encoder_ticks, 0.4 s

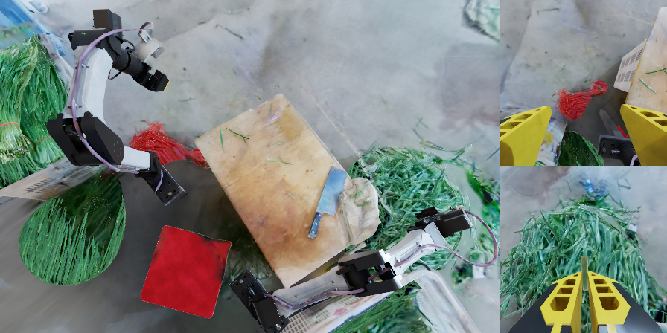R joints -18 164 143 -26 2 1, 650 -502 -20, 64 -25 -73, -35 -94 1, 7. L joints 52 79 76 -69 17 40, 213 478 199, 41 6 -91, 17 -99 1, 93. Camera 105 -113 898, 19 21 -96, 75 -66 0
1841,3914,3672,1753,2070,2060,7,2644,2941,2907,1265,2240,2499,93

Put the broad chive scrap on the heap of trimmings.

1835,3934,3662,1797,2054,2052,0,2644,2941,2907,1265,2240,2499,94
